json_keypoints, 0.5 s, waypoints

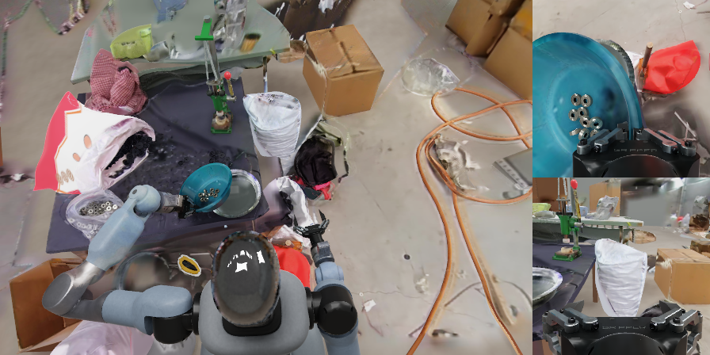R 428 -215 136, 96 14 -24, 15 -99 3, 103. L 453 227 151, 24 -45 -86, -94 10 -32, 7. Camera -143 -44 1360, 52 -1 -85, -5 -100 -2
{"right": {"points": [312.3, -232.2, 164.2, 418.1, -154.2, 134.1, 437.1, -276.0, 137.7]}, "left": {"points": [423.8, 281.3, 253.7, 440.1, 228.4, 146.4, 465.3, 225.8, 154.8]}}

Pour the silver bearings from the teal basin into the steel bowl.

{"left": {"points": [425.0, 175.4, 261.6, 427.8, 95.3, 171.7, 446.9, 92.6, 177.0]}}
